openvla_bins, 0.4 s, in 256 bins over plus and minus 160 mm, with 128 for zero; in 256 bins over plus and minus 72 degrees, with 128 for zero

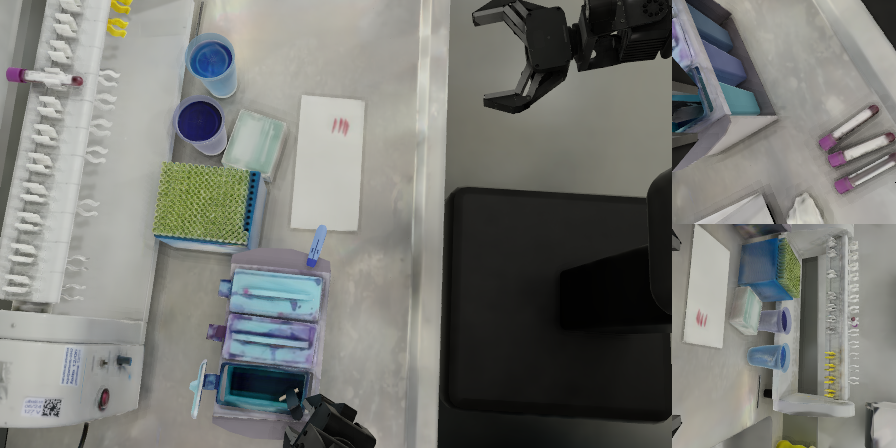R 171 -211 801, -96 12 24, -7 -98 20, 107. L -32 222 687, -25 0 97, -55 83 -14, 29. Camera 879, 0 -19 -98

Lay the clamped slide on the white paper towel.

128 128 128 128 128 128 255 128 128 128 126 135 156 66
